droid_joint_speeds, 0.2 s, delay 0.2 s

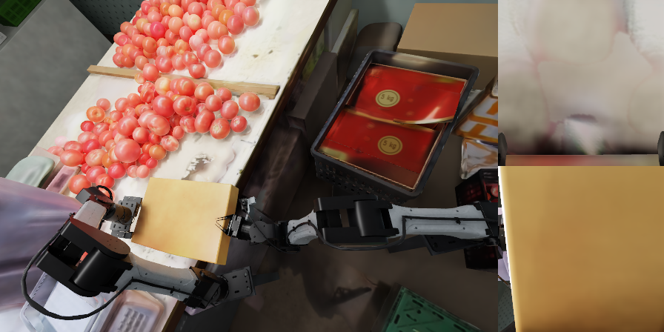R joints 78 158 97 60 17 90, 190 300 31, 48 88 -2, -1 -1 -100, 46. L joints 41 110 74 -37 -9 -28, 295 640 43, 11 32 -94, 95 -33 0, 98. Camera -7 7 728, 45 19 -87, -20 -93 -31

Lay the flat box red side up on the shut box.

[-0.02, -0.58, -0.59, -0.01, 0.03, 0.00, 0.69, 0.08, 0.09, 0.87, -0.80, 0.05, 0.08, 0.00]
